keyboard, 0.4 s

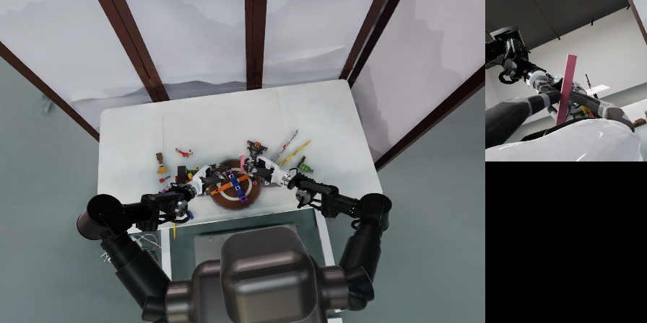R -14 1030 383, -90 -42 -8, -25 35 90, 8, tips -28 136 181, -34 162 189, -34 130 137, -57 133 135, -75 133 133. L -69 1029 360, 95 -6 30, -23 52 82, 22, tips 47 130 181, 54 168 189, 48 129 136, 70 130 131, 89 132 128. Camera 1244, -1 93 36, 100 2 0

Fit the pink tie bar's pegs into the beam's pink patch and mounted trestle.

R> a4 r1 w6 i8 q4 l12 x8 L> z5
